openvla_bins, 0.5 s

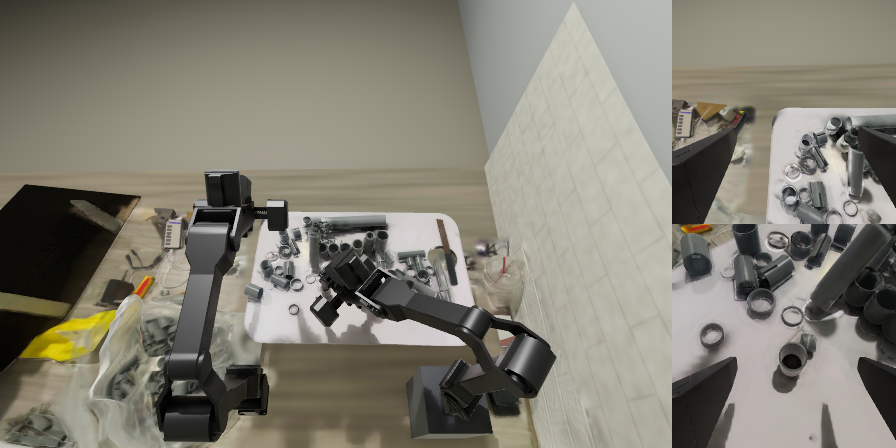R -12 157 907, -48 6 87, 66 -63 41, 86. L -190 -36 804, 1 -26 96, 100 1 -1, 86. Camera 914, -2 -54 -84

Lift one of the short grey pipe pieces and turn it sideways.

122 130 143 128 128 128 216 146 128 138 135 150 106 243
